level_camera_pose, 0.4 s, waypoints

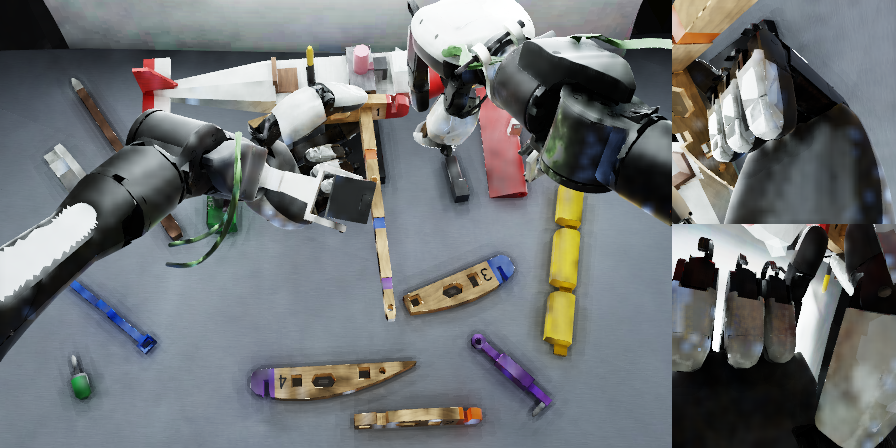R 84 603 409, -64 77 -5, 11 2 -99, 17, tips 39 93 68, 40 52 73, 25 72 4, 40 72 -9, 54 69 -26. L 21 635 438, 40 -3 92, 2 100 3, 31, tips 30 -97 69, 31 -42 70, 17 -69 6, 31 -69 -8, 46 -70 -20. Camera 745, 0 90 44, 100 0 0
R521651352436577495511502401017t500500500i500500500m500500500r500500500l500500500 L505659359540497592502600503031t500500500i500500500m500500500r500500500l500500500

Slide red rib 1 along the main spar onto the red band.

R521651352436577495511502401023i500501500 L505659361539497592501600503017
